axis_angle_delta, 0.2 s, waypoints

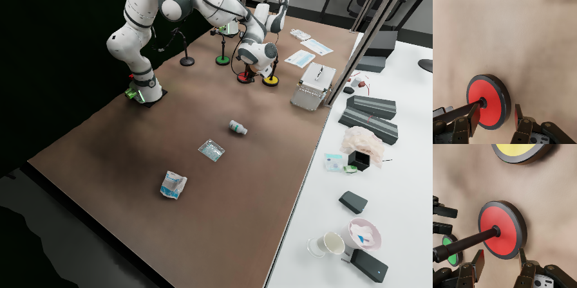R 453 -94 70, -44 44 -79, 50 -61 -62, 49. L 390 33 69, 7 -58 -81, -13 80 -59, 49. Camera 816 -1084 765, -29 49 -82, 85 52 1

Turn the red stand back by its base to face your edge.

right position: 1.0 -0.4 0.1; rotation: 0.11 -0.64 -0.76 2.4; gripper: 4.2
left position: 0.7 -0.1 0.1; rotation: 0.43 -0.22 0.88 4.8; gripper: 4.2
